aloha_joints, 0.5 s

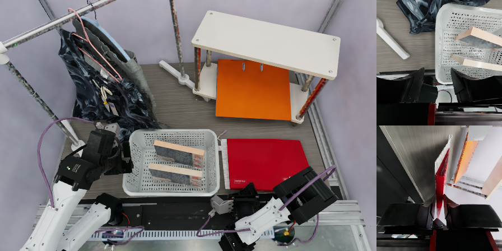R joints 118 92 35 -77 52 52, 76 -199 75, 90 -2 -44, 44 -3 90, 21. L joints -22 39 51 -68 -8 -22, 143 256 170, 55 -9 -83, -1 -99 11, 72. Camera -175 4 961, 51 2 -86, -2 -100 -3
[-0.386, 0.684, 0.891, -1.193, -0.132, -0.379, 0.82, 2.061, 1.609, 0.614, -1.338, 0.903, 0.900, 0.23]

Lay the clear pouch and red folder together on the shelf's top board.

[-0.386, 0.684, 0.891, -1.193, -0.132, -0.379, 0.82, 2.065, 1.598, 0.631, -1.424, 0.920, 0.893, 0.00]
